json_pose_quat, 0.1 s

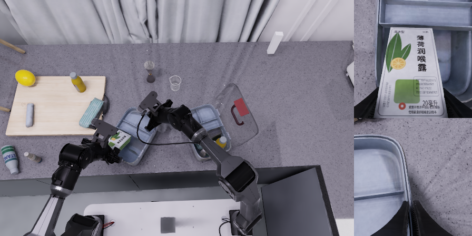R 396 56 92, 37 49 -79, 79 -61 -1, 3. L 250 193 135, 34 -20 -92, -49 -87 1, 53. Camera -1 0 1013, 38 -5 -92, -4 -100 4
{"right": {"position": [0.396, 0.056, 0.092], "rotation": [0.145, -0.849, -0.419, -0.287], "gripper": 0.003}, "left": {"position": [0.250, 0.193, 0.135], "rotation": [0.057, 0.948, -0.249, 0.192], "gripper": 0.053}}

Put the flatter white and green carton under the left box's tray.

{"right": {"position": [0.395, 0.055, 0.088], "rotation": [0.142, -0.851, -0.424, -0.274], "gripper": 0.000}, "left": {"position": [0.268, 0.183, 0.103], "rotation": [0.051, 0.950, -0.249, 0.182], "gripper": 0.013}}
